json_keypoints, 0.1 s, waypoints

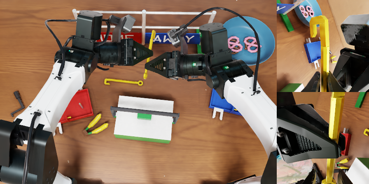R 340 4 227, 13 91 -38, 27 -41 -87, 24. L 379 13 234, 18 -91 -37, -38 -41 83, 7. Camera 28 32 901, 33 1 -94, 1 -100 -1
{"right": {"points": [323.7, -106.0, 273.7, 333.8, 12.5, 246.6, 345.5, -5.3, 208.4]}, "left": {"points": [357.1, 122.2, 278.6, 373.4, 7.3, 245.3, 383.8, 18.6, 222.6]}}

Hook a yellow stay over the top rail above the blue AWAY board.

{"right": {"points": [324.8, -106.4, 273.7, 334.2, 12.2, 246.6, 345.8, -5.8, 207.9]}, "left": {"points": [357.4, 121.7, 280.4, 374.4, 7.6, 245.9, 382.2, 15.6, 229.3]}}
